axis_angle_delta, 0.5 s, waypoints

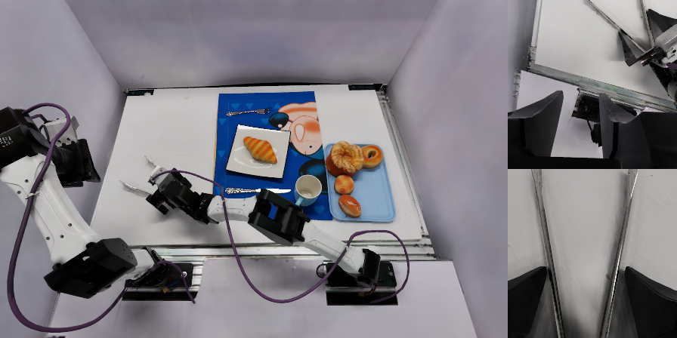R 281 331 20, 53 76 -36, 83 -56 4, 84. L 198 435 287, 40 11 -91, 27 -96 1, 39. Camera -110 -1 898, 48 2 -88, 0 -100 -2

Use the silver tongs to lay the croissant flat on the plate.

right position: -2.5 -4.4 9.7; rotation: -0.72 0.69 -0.06 8.6; gripper: 8.4
left position: 0.0 0.0 0.1; rotation: 0.97 0.18 0.19 0.7; gripper: 4.0
